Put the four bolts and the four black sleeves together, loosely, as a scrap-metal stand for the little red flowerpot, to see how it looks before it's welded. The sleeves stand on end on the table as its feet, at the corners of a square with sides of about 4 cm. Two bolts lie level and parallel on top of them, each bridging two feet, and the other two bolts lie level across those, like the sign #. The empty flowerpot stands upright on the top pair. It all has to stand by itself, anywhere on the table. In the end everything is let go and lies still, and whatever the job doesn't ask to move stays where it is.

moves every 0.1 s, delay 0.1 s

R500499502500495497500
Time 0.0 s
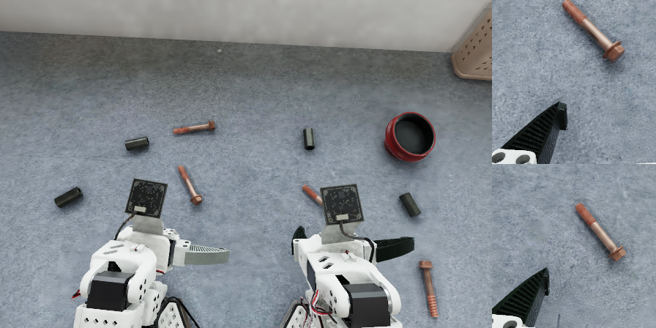C566 R529607271498585552599496510114 L476611274505584554599503487114

R499498504500489493500 L499497502
R499497506499485491500 L499497502
R500497509500483490500 L500497502
R500498510500483489482 L500497502
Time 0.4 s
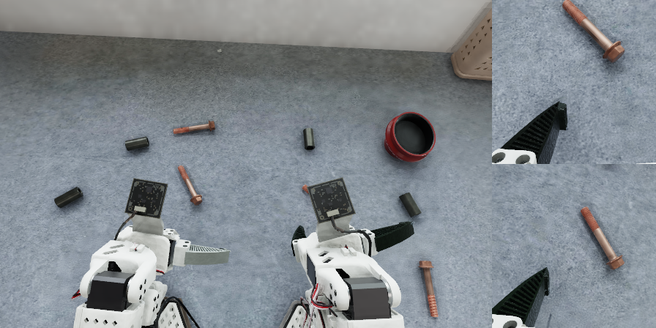C566 R529606273499586551594484529114 L476611274505584554599503487114

R500499510499483490482 L500498502
R499499510499483490469
R499500511499483490480
R500500511499483490470
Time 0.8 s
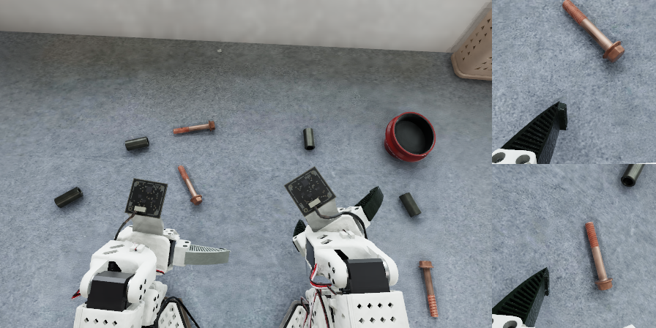C566 R529606277499588548581472552081 L476611274505584554599503487114

R500500511500483490480
R499499511500483490469
R499499510499483490479
R500499510499483491469
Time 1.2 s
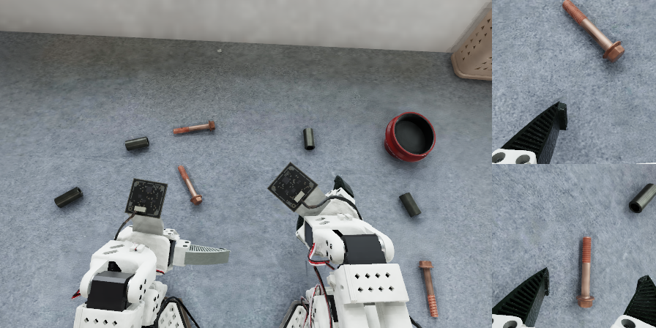C566 R529606281500589546560463571047 L476611274505584554599503487114

R500500511500483491479
R500500511499483491487
R499500510499482491500
R499500511500482491500
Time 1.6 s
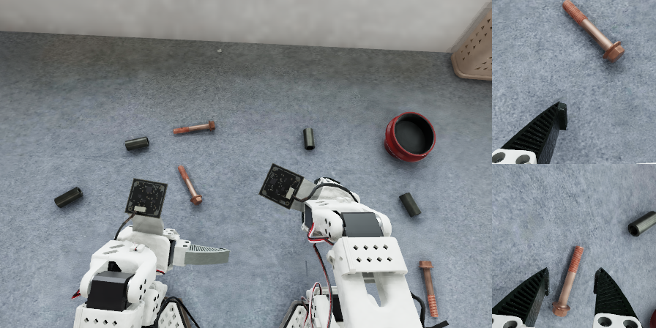C566 R530605285500590544535459584027 L476611274505584554599503487114

R500500510499483491500
R500499510499483491500
R500499511500482491500
R499500511500482492500
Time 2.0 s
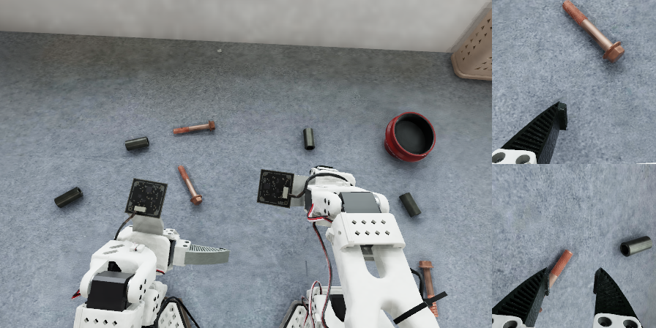C566 R530605290501591542506458591027 L476611274505584554599503487114

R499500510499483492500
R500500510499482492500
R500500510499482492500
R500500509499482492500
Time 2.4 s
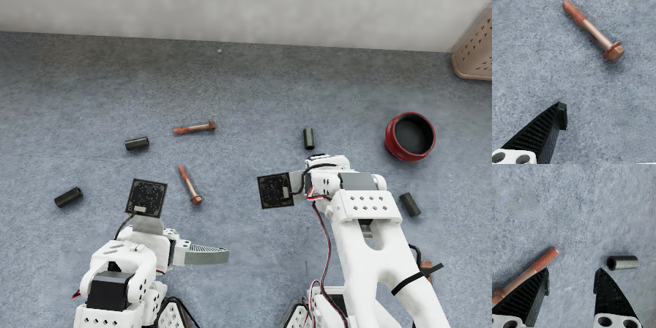C566 R530605294501592540477461589027 L476611274505584554599503487114

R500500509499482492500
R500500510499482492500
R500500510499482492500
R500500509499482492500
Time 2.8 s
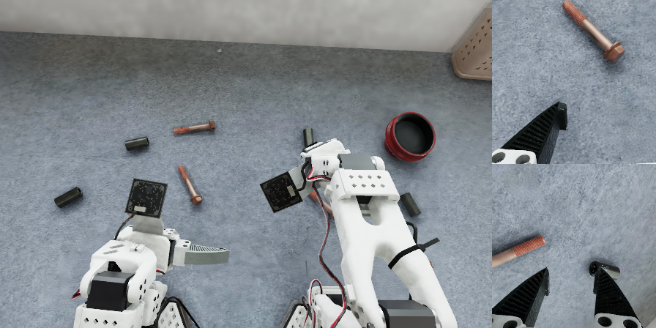C566 R530605299501592540450466580027 L476611274505584554599503487114

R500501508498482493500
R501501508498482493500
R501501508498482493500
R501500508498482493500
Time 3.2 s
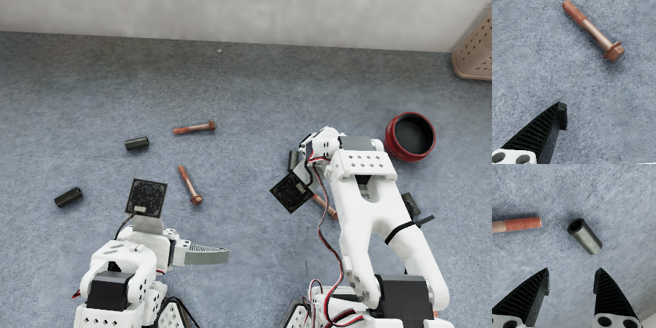C566 R530605303502593537427476564027 L476611274505584554599503487114

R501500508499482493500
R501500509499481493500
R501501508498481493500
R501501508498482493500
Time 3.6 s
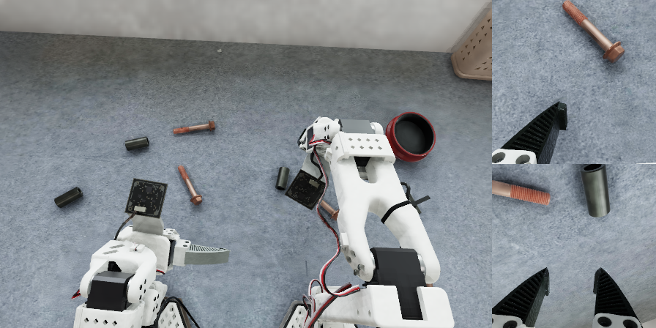C566 R530605307502594535409487539027 L476611274505584554599503487114

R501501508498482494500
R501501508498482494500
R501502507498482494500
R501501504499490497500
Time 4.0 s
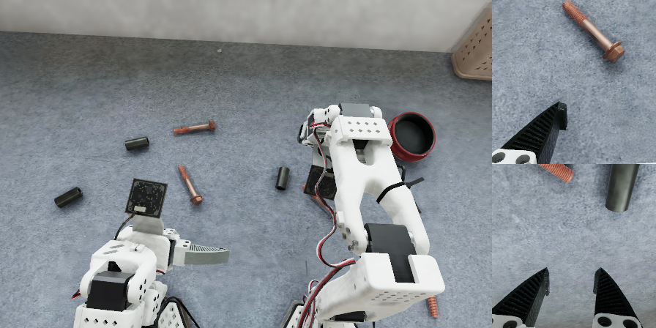C566 R530606310502595532402496517027 L476611274505584554599503487114

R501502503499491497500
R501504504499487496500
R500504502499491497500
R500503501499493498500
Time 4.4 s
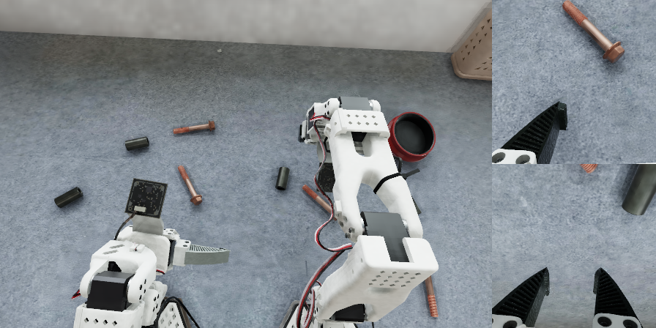C566 R530607311502595531400501504027 L476611274505584554599503487114

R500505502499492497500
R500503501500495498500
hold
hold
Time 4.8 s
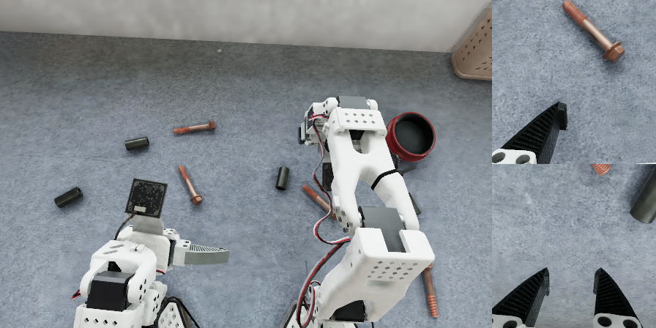C566 R530608311502595530400503497027 L476611274505584554599503487114

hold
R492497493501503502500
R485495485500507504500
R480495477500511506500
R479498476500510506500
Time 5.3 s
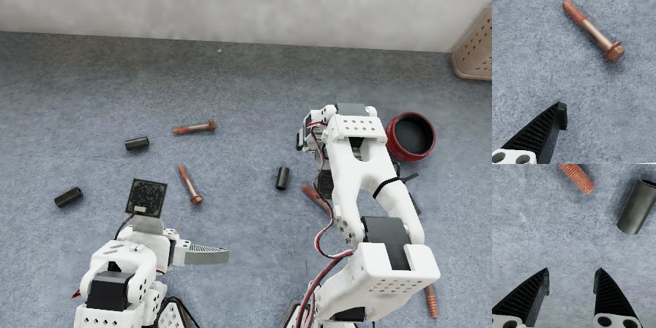C566 R527608306500596528400498507027 L476611274505584554599503487114

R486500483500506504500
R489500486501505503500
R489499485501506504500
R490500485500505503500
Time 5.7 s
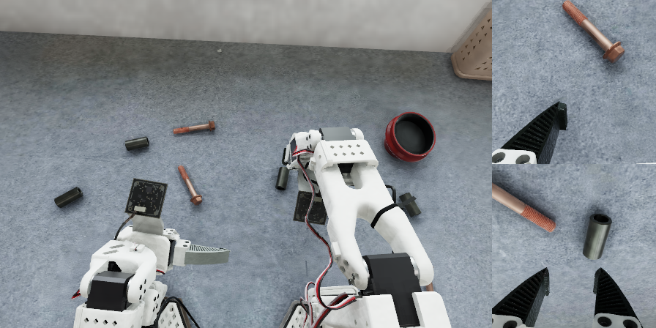C566 R523608299498596528401493516027 L476611274505584554599503487114

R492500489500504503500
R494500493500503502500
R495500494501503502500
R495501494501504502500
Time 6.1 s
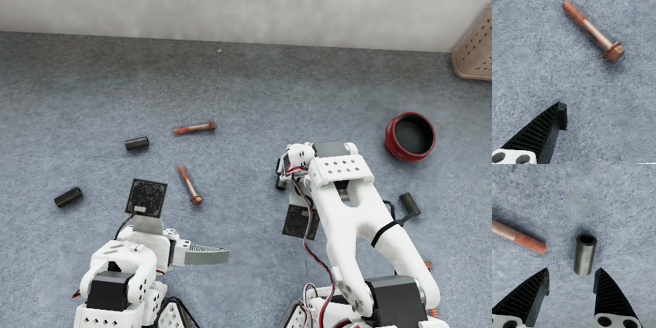C566 R521608295497596528402491520027 L476611274505584554599503487114

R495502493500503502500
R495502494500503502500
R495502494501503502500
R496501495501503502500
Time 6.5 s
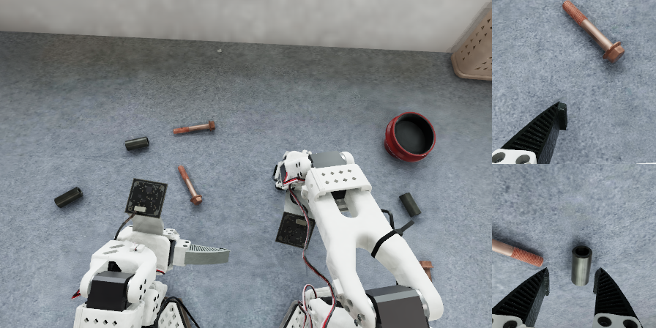C566 R520609293496596527404489524027 L476611274505584554599503487114

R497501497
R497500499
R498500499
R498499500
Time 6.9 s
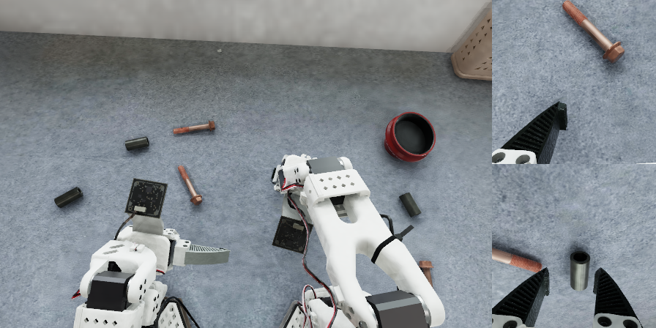C566 R519609292496596527404489525027 L476611274505584554599503487114

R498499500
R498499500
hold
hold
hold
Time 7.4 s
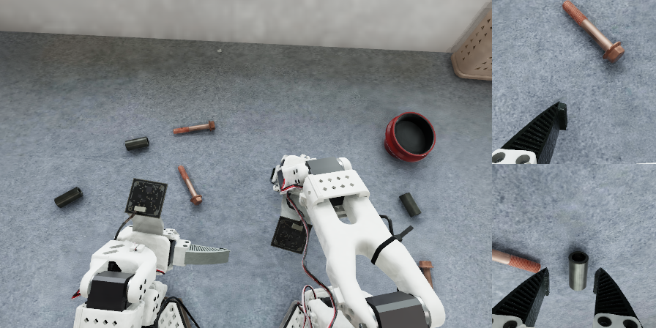C566 R519609292496596528404488526027 L476611274505584554599503487114

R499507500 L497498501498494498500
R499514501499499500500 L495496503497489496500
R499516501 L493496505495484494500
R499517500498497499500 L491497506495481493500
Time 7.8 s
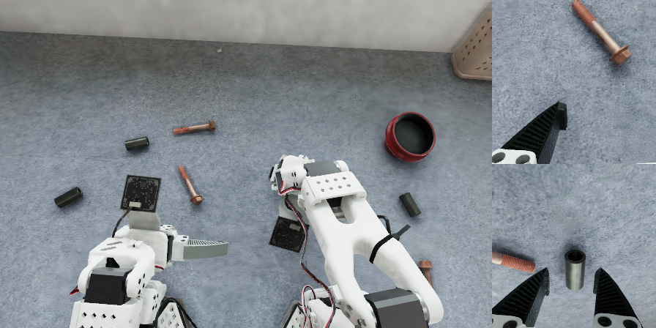C566 R518612294495595530404487525027 L475610275502586551600499499114

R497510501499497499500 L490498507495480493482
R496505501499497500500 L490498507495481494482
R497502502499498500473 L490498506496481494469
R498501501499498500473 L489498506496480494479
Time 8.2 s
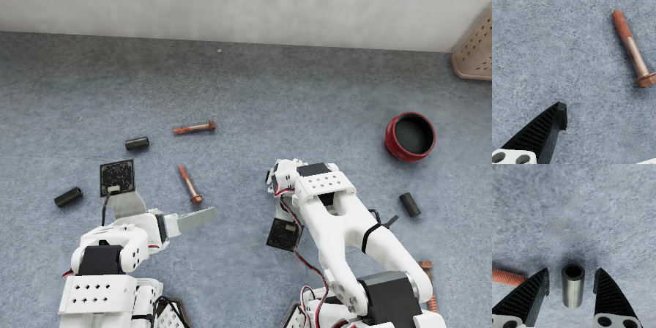C566 R517615294495596529404487523017 L471609278496589545596491526092

R499501500500498500483 L489498506496480494469
R499501501500499500483 L488498506497480494479
R500495500500499500483 L488498506497480494470
R500489499 L488498506496480494479
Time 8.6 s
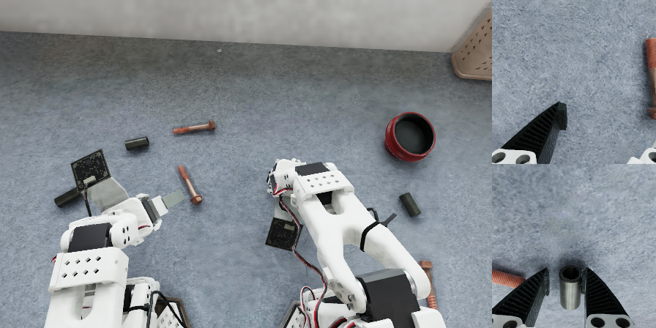C566 R517615294495596529404488523017 L466608280492592537584486552057

R501487501501505502490 L487498506496480495469
R500486505505511504490 L486498506497480495479
R501488505506516507490 L486498505497480495487
R501490505507517508490 L486498505497480495500
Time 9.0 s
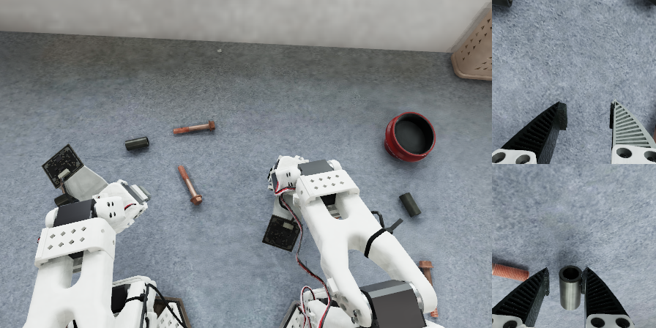C566 R517610295494594533408482534017 L461608282489595530565484574028

R502493504506518508490 L486499504497480495500
R502495504506518508490 L485499504497480495500
R502496505506518509490 L485499503496480495500
R502497505506517509490 L485499502496480495500
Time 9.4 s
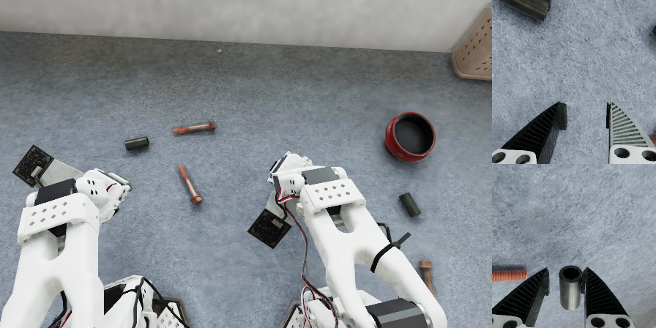C566 R518609295492591541422469554017 L455607285488596524541483590028

R502497504506517510490 L484499502497480495500
R502497504506517510490 L484499501496479495500
R502497505506517510490 L484499500496479495500
R503497504506517511490 L484499501497480495500
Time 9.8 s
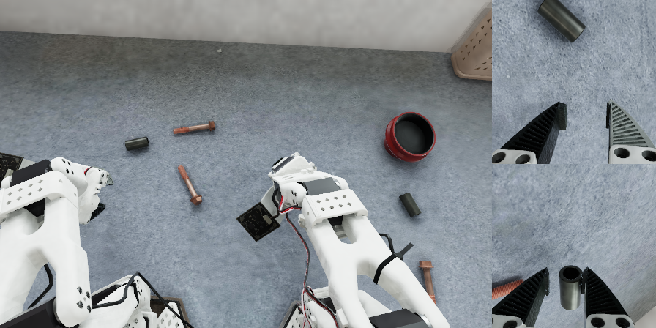C566 R518608296491586550442455568017 L448607286489598516513485598028

R503496504506516511490 L483500500497480495500
R503497504506516511490 L483499499497480495500
R503497504506516512490 L483499499497480496500
R504497504505516512490 L482499499497480496500
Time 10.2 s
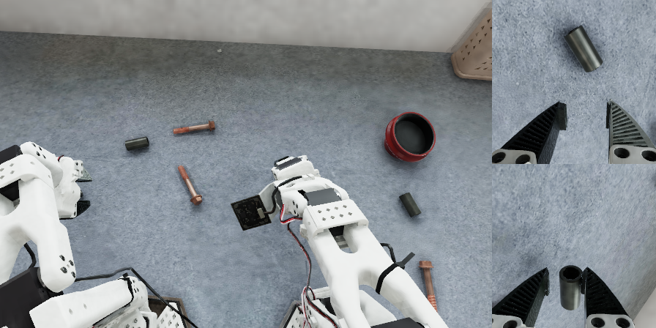C566 R518608297489581558467442574017 L441606286491599509484489598028

R504496504506516513490 L482500498496480495500
R504496504506516513490 L483500497496480495500
R504497504505515513490 L484501497497480496500
R504497504505515514490 L484502496497481496500
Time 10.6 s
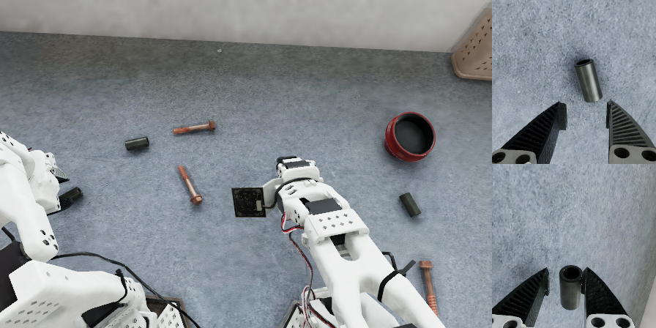C566 R519607298488574567499433574017 L434606285495600502455496589028

R504497503506515514490 L488505496496484496500
R504497503506514514490 L491508496497486497500
R504497503505514515490 L496505497498492498500
R504497503505514515490 L498501498499497499500
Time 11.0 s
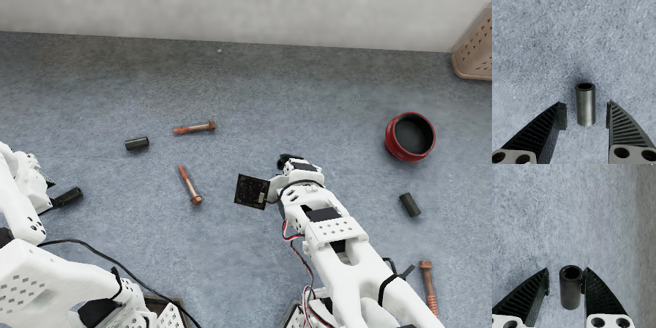C566 R519607299487567573524431568017 L431608284498600498443500582028

R504498503505513515490
R504499503505513515490
R504500502504512515490
R505501501503512516490
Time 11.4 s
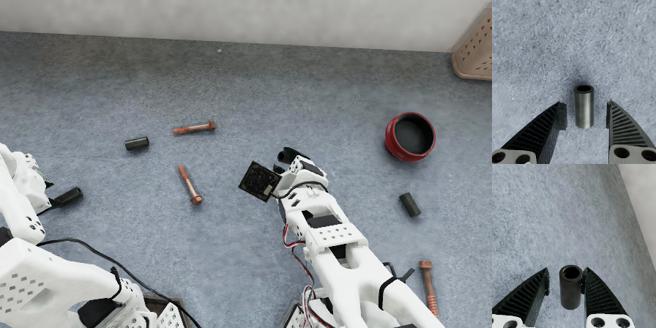C566 R520605301486557581551434555017 L431608284498600498443500582028

R505500502503512516490
R504500502504511516490
R504501502504511517490
R504501502503511517490
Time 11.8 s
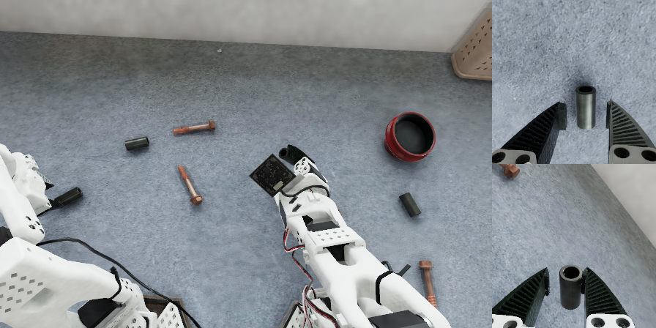C566 R520605302486548586573446542017 L430608284499600498442501581028

R504501502504510517490
R503500502504509517490
R503502501503509517490
R504501502504509518490
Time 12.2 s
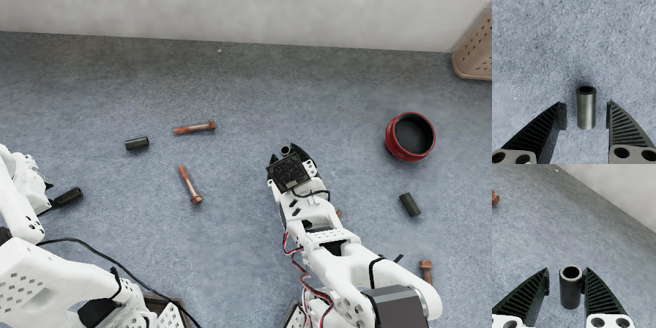C566 R520605303486539591589465529017 L430608284499600498442501581028

R504502501503508517490
R504503501504507517490
R503505501504507515490
R503506501503506513490
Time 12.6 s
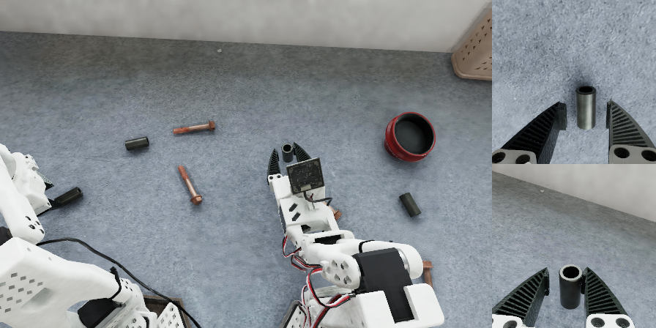C566 R520606303486531594597487519017 L430608284499600498442501581028

R503505501502504510490
R503504502503504508490
R503502502502503505490
R502501502
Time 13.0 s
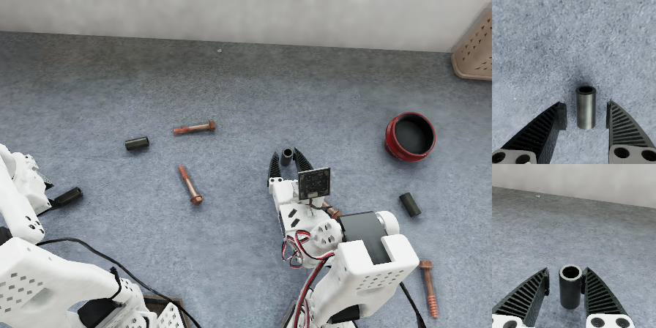C566 R521609302486528595599498515017 L430608284499600498442501581028

R502499502
R502499502
R502500501
R502500501
hold
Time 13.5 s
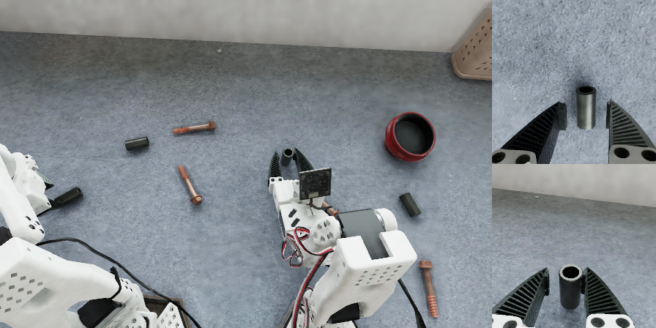C566 R521608303487527595599498514017 L430608284499600498442501581028

hold
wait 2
R501503500 L501508502
R501506499500501501490 L502516503
R501507499 L501517503
